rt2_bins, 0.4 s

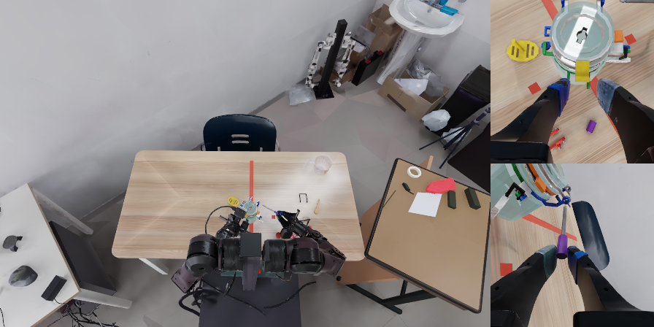R 273 -123 106, 63 77 -11, 44 -24 87, 10. L 242 37 114, 65 -36 -67, -48 -88 1, 27. Camera -195 22 1337, 51 1 -86, 2 -100 0

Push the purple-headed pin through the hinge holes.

0 128 128 128 128 128 128 255 132 126 123 128 128 128 177
